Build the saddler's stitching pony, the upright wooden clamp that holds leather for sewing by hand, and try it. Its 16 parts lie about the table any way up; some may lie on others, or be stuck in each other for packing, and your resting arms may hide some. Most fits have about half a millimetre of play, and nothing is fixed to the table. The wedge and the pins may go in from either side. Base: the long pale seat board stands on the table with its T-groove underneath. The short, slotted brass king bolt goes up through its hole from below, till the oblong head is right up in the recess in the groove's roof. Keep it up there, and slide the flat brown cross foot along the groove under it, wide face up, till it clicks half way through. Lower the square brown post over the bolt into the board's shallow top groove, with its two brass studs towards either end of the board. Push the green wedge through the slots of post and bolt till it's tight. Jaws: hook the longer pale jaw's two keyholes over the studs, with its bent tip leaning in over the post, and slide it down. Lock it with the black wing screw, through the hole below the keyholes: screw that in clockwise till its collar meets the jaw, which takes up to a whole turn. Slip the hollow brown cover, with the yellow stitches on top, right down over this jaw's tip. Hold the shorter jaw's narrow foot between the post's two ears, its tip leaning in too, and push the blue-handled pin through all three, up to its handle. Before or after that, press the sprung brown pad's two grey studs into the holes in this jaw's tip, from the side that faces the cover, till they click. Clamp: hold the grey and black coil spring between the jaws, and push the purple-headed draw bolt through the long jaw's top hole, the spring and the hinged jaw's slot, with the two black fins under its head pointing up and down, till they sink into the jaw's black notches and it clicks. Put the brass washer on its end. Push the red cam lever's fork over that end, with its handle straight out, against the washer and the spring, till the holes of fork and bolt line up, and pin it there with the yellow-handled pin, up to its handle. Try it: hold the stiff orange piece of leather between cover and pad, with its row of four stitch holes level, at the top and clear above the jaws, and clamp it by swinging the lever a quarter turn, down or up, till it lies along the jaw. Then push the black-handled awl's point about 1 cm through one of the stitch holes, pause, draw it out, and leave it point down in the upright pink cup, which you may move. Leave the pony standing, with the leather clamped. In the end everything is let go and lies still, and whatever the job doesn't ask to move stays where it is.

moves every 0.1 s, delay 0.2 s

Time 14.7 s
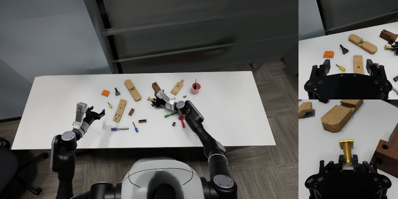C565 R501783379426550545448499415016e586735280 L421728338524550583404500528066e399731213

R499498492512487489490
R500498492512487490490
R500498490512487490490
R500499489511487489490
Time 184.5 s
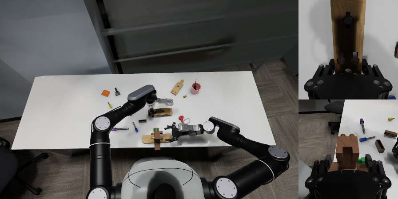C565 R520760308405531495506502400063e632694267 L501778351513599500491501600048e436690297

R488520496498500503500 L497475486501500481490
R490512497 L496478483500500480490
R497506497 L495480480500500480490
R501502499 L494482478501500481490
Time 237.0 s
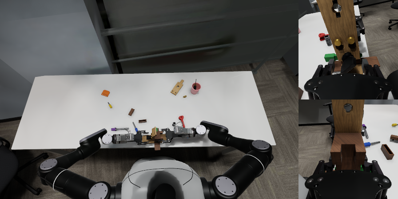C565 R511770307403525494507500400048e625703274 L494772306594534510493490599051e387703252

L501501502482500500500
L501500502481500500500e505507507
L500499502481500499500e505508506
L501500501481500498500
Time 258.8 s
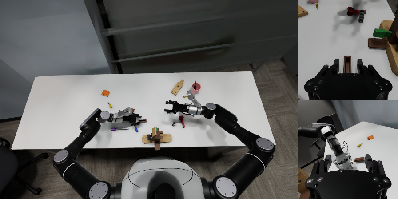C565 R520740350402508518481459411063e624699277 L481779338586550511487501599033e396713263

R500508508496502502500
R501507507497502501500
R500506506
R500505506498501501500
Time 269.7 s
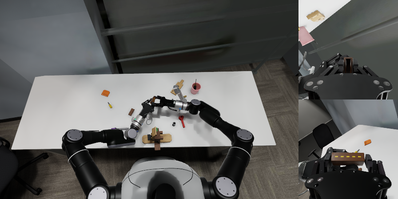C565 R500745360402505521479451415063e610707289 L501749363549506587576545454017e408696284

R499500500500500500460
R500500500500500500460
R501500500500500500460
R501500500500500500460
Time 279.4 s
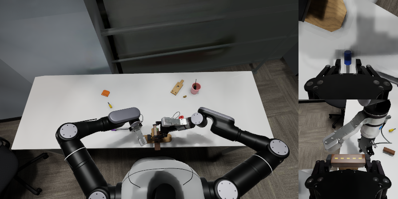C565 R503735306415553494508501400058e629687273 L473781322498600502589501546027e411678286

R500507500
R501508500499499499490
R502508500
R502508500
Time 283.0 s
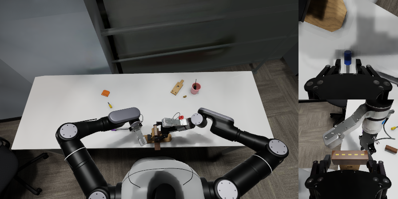C565 R507735306416553491510499400066e631686271 L473781322498600502589501546027e411678286

R530479510507496492500
R529485517510495488500
R529488519511493486500
R528490523511493486500
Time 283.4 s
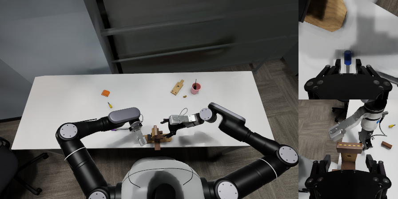C565 R518728309422563491516506401066e633682267 L473781322498600502589501546027e411678286

R528492525510493486500
R516495517506496492500
R514497519506496493500
R520500523508494489500
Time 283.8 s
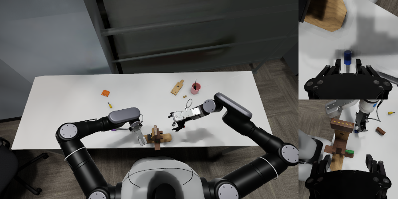C565 R528726318436577494528515405066e631678270 L473781322498600502589501546027e411678286

R516498520506496492500
R515500521506496492500
R519504526508494489500
R515502523506495491500
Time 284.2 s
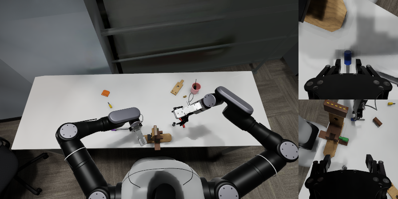C565 R535726325446584497536519409066e629675273 L473781322498600502589501546027e411678286

R514504524506496492500
R517507529507495490500
R514506524506495491500e490485510
R512506525506495491500e488482511
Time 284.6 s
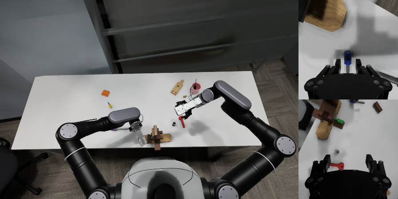C565 R541729336458591502546523414066e625672278 L473781322498600502589501546027e411678286

R515508530507495489500
R513508528506496491500
R511511527506495491500
R512514530507494490500e484487513
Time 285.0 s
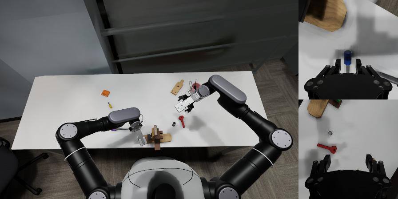C565 R547732348472596509557524421066e620667283 L473781322498600502589501546027e411678286

R509513526506495491500e484485511
R511513528507496490500
R509515531507495489500
R507516527506495491500
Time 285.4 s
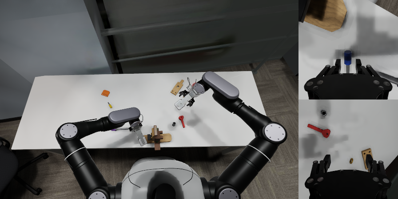C565 R551737360484597517566523428066e613664288 L473781322498600502589501546027e411678286

R506518526506495491500
R506521528507495490500e478495514
R503520525506495491500e478494513
R505520525506495490500
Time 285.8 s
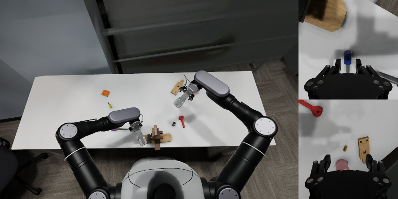C565 R553745371495596526574521436066e606664293 L473781322498600502589501546027e411678286

R503522527507495489500
R501523522506495490500
R499524521506495491500
R498527523507495490500
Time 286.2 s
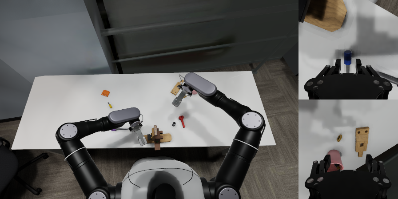C565 R554752382507593536581516444066e597666298 L473781322498600502589501546027e411678286

R496527519506495491500
R495528517506495491500
R495530519507495490500
R493529515505495491500
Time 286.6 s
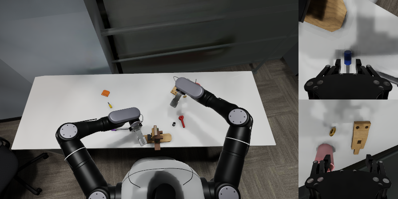C565 R552762390516587546587510451066e588671303 L473781322498600502589501546027e411678286

R493529513505495491500
R493527513506495491500
R492526509505496492500
R495518506504497495500e490522502
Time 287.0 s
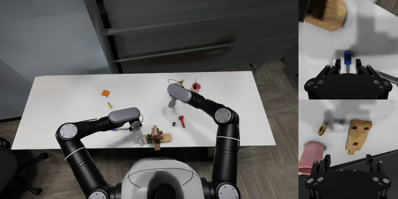C565 R549773396523580555591502458066e579678306 L473781322498600502589501546027e411678286

R496515505502498497500e495520501
R498515503
R497513503501500499500
R497510504
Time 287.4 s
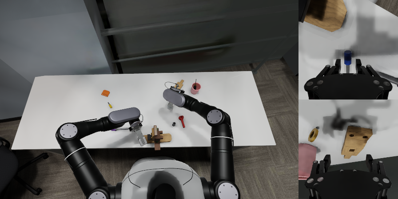C565 R548778398525578557592499460066e575684306 L473781322498600502589501546027e411678286

R497509503
R499508503500499499500
R499508503
R498508502501499499500e499512499
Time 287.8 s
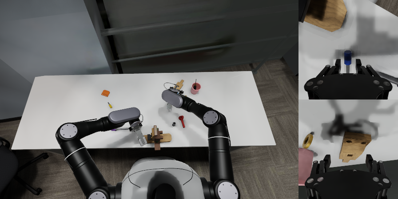C565 R548781400526577558592499461066e573688306 L473781322498600502589501546027e411678286

R499506502e501510499
R498505499
hold
hold
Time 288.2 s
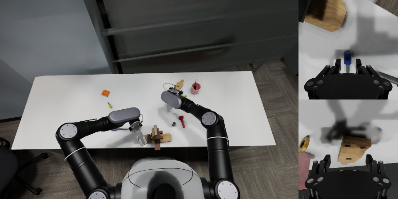C565 R548783400527576559592498461066e571691306 L473781322498600502589501546027e411678286

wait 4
R499504504
R498507508501499501500
R499508507
R501507504
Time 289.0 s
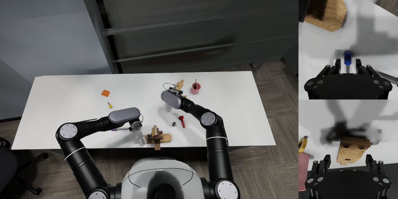C565 R546784402525576560593499462066e570693306 L473781322498600502589501546027e411678286

R501507503
R502507503
R503507502
R503507502
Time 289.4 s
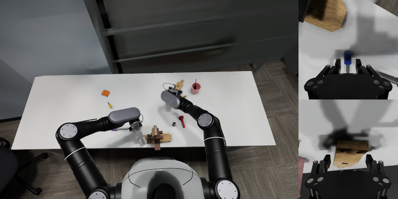C565 R547787404525576560593500462066e568696305 L473781322498600502589501546027e411678286

R502507502
R502504502500500500460
R502502501500500500460
R501502499500500500460
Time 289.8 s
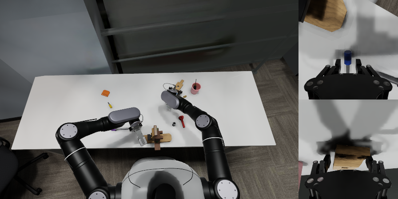C565 R547789404525576560592500462055e567698305 L473781322498600502589501546027e411678286

R501502499500500500460
R501502499499500500460
R501502499499500500460
R501502499
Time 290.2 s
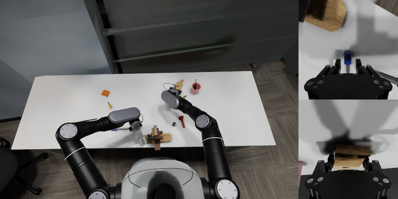C565 R547789405525576560593500462053e566698305 L473781322498600502589501546027e411678286

R500502498
R500501499
R500501499
R500502498
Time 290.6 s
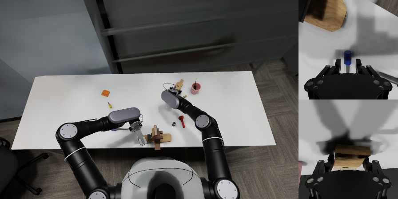C565 R547789405525576560592500462053e567698305 L473781322498600502589501546027e411678286

R500502499
R500501499
R500501498
R500501495500494500490
R500501493500488500490
R501502494499491500490
R501502494499491499490
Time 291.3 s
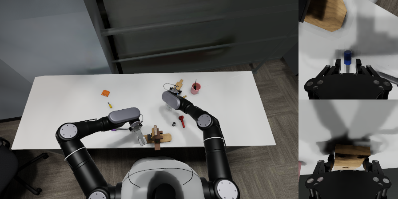C565 R547789404519576563596500471053e571695305 L473781322498600502589501546027e411678286

R500501493499488499490
R500501493499492500490
R501501496499497500514e509502498
R500501499500499500510e505504499
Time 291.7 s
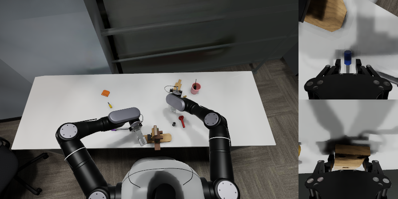C565 R547789402512576564598500481052e576693306 L473781322498600502589501546027e411678286

R500501499500501500509
hold
hold
hold
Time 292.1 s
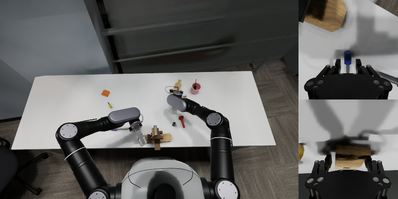C565 R547789402512576564598500482062e578693305 L473781322498600502589501546027e411678286

R500501500500505500500
R500501499500511500500
R500501499500513500500
R501501500500514500500
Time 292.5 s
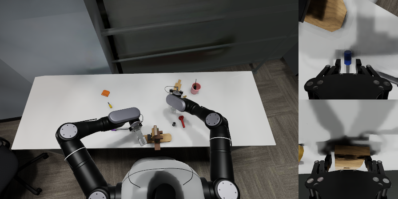C565 R547789401517576563597500474062e575694305 L473781322498600502589501546027e411678286

R501501500500508500460
R501501500500503500460
R502501499500501500460
R502501499500501500460
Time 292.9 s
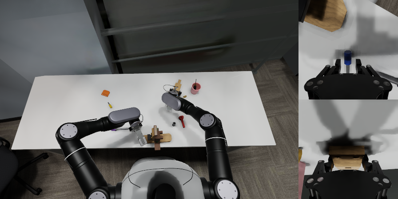C565 R547789402524576561593500464048e571696305 L473781322498600502589501546027e411678286

R502501499500500500460
R502501499499500500460
R502501499
R502501499
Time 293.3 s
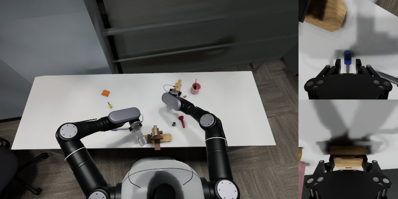C565 R547789402524576561593500464048e571696305 L473781322498600502589501546027e411678286

R501501499
R501501499
R502501499
R502501499
R501501499
R501501499
R503483498
R504465497
R510447496500502503490
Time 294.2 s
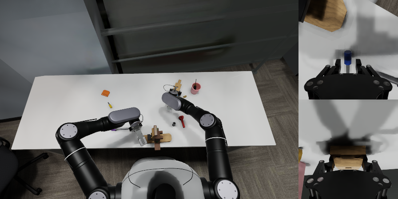C565 R548787400524577559593499464048e575692305 L473781322498600502589501546027e411678286

R515441492498505506490
R519439489496507509490
R516440488495507511490
R516440485495507511490
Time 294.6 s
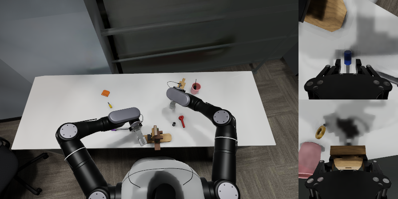C565 R553769395522582553591503458048e586681304 L473781322498600502589501546027e411678286

R514441483495507510490
R512442480495507510490
R511443478495507511490
R510445474495507511490
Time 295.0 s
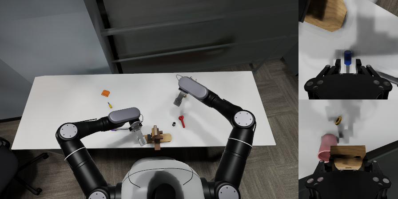C565 R560749386514590541585511448048e599670298 L473781322498600502589501546027e411678286

R508446472495508511490
R504449467494508512490
R502451465493509512490e518476475
R498455462493510513490e516475475
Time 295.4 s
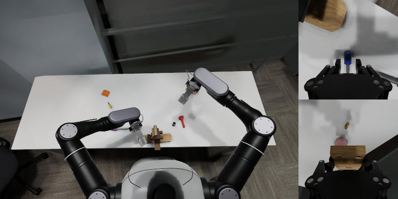C565 R562728371501596528574518436048e611661288 L473781322498600502589501546027e411678286

R498458461493510512490
R496468464494509510490
R495476469495508508490
R494481471495507508490
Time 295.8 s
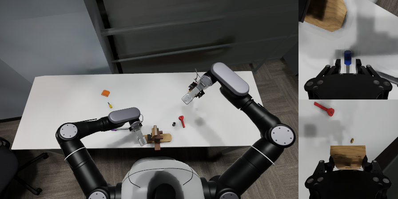C565 R560715354487598517562521424048e617653279 L473781322498600502589501546027e411678286

R491484471495507508490
R488486470495507509490
R488488472495506508490
R486492473494507508490e506492483
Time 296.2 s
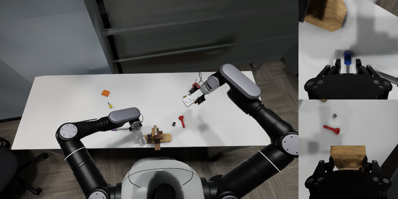C565 R555709342476597509552521417048e620649272 L473781322498600502589501546027e411678286

R483495471494507509490e506493484
R486497475495507508490
R483500476495507508490
R478503475494507509490
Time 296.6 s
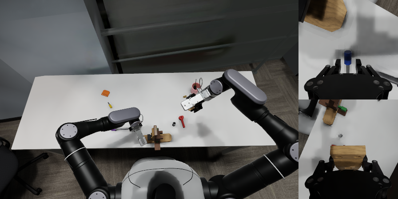C565 R549708331466594503543519411048e623648267 L473781322498600502589501546027e411678286

R479504476495506508490
R478507479495506508490
R475510480494506509490
R476512481494506509490
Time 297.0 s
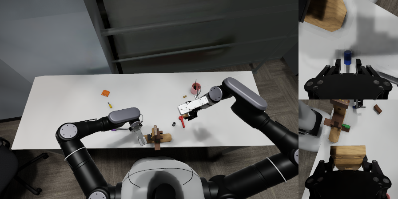C565 R539711320453588498530514406048e627652265 L473781322498600502589501546027e411678286

R475515483494507509490
R474517485494507509490
R474519485494506508490
R474520487494506508490
